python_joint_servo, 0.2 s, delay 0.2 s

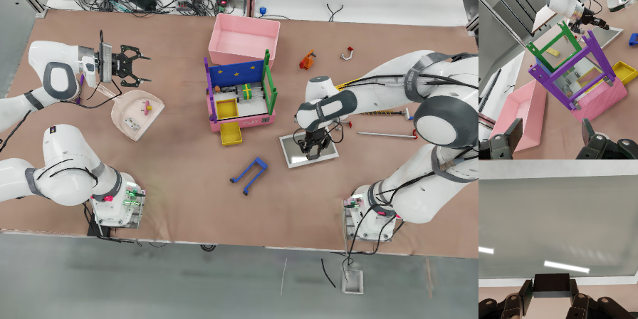R joints 59 9 -16 -150 19 129 12, 185 -300 47, -49 -17 -86, 28 -96 3, 44. L joints 113 80 -95 -163 32 148 99, 401 374 291, 22 -87 -44, -82 8 -56, 68. Camera -207 10 1090, 32 1 -95, 5 -100 1
right.servo_j([1.030, 0.155, -0.284, -2.617, 0.332, 2.258, 0.205])
right.gripper.move(0.044)
left.servo_j([1.981, 1.403, -1.655, -2.844, 0.563, 2.590, 1.727])
left.gripper.move(0.068)

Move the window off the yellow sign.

right.servo_j([1.022, 0.184, -0.276, -2.598, 0.375, 2.275, 0.167])
right.gripper.move(0.004)
left.servo_j([1.981, 1.408, -1.652, -2.846, 0.566, 2.586, 1.727])
left.gripper.move(0.069)
